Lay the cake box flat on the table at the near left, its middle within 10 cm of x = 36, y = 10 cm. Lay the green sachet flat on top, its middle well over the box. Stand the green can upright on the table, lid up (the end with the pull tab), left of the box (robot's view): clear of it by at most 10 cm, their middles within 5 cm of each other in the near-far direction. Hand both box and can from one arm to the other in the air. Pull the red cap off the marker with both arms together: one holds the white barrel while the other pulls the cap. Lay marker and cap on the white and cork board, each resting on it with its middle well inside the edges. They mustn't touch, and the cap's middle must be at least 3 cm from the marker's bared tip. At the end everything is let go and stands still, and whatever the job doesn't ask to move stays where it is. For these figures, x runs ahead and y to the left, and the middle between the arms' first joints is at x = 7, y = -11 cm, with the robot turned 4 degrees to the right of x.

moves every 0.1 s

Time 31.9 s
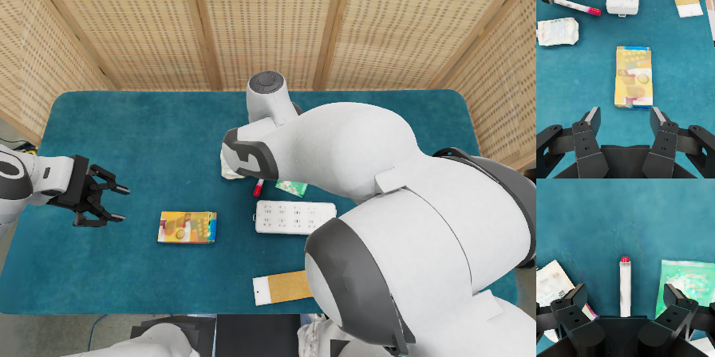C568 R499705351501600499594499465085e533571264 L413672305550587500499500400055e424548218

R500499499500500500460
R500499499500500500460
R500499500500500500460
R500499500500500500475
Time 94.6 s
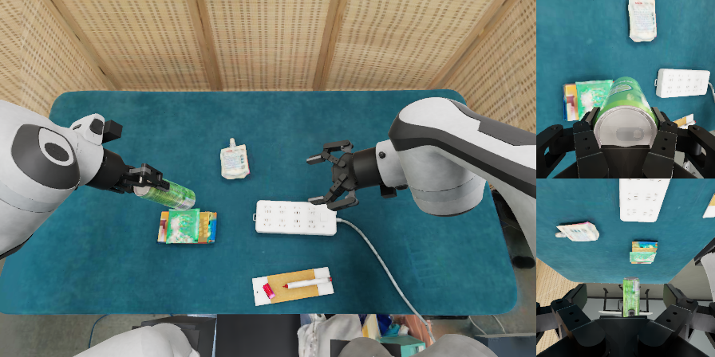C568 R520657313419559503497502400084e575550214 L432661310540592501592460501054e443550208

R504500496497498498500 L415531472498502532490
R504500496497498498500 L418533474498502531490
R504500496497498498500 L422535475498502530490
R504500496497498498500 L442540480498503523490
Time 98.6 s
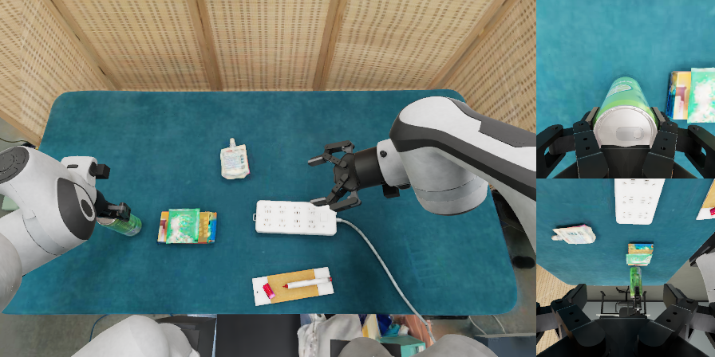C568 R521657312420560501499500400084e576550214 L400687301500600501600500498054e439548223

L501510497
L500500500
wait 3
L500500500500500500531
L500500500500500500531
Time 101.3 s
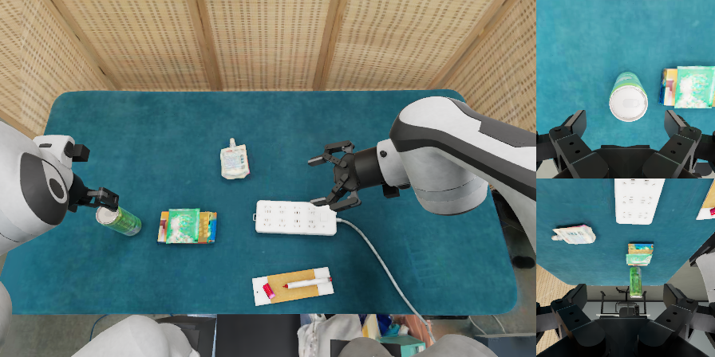C568 R521657312420560501499500400084e576550214 L399668302499600500600501500085e450551209

L504494498
L504495498
L504495498
L503495498
L503495498
L504495499
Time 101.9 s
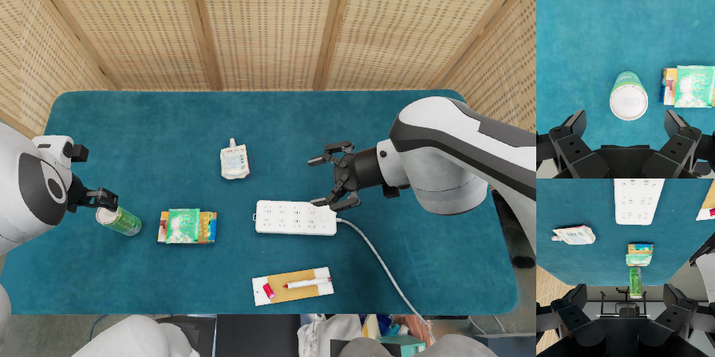C568 R521658312420561501499500400084e576550214 L399668302499600500600501500085e450551209

L504495499
L504495499
L504495499
L504495499
L504495499
L504495499
L504495499
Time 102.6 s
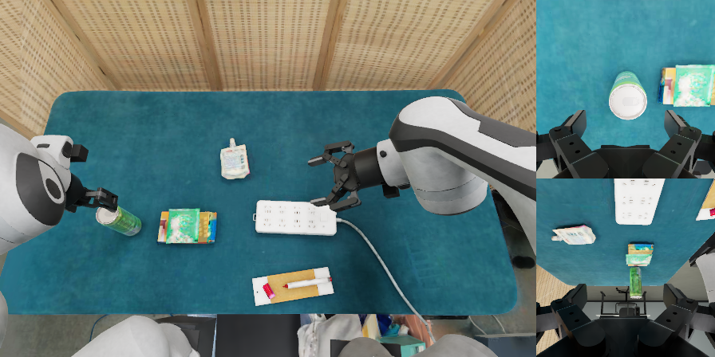C568 R521657312420561501499500400084e576550214 L399667302500600500600500499085e450551208

L503497499
L503499499
L502501500
L502501500
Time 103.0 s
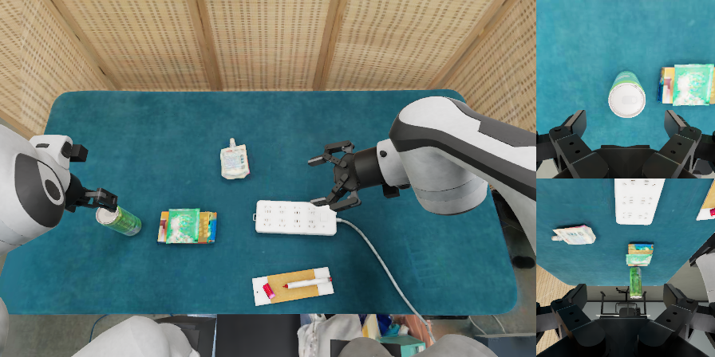C568 R521657312420561501499500400084e576550214 L400666301500600501600500498085e451551206

L502501500
L502501500
L502501500
L502501500
L502501500
L502501501
L502501501
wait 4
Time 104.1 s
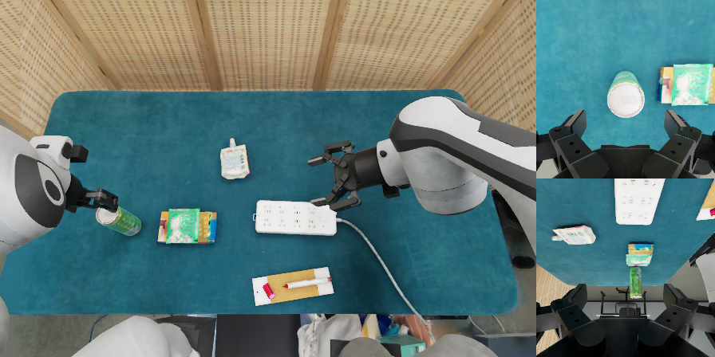C568 R521657312420561501499500400084e576550214 L400666301500600501600500498085e451551206

hold
hold
hold
hold
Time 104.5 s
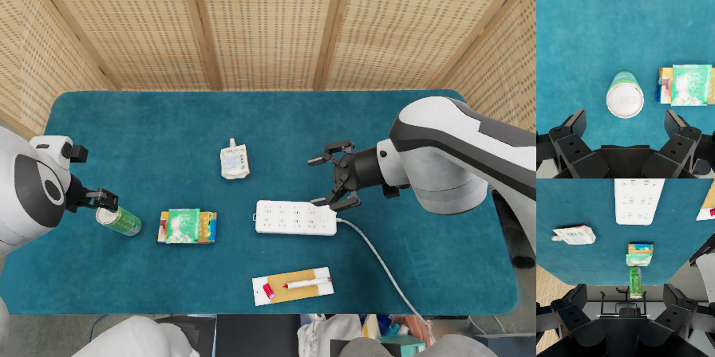C568 R521657312420561501499500400084e576550214 L400666301501600501600499499085e451551206

done
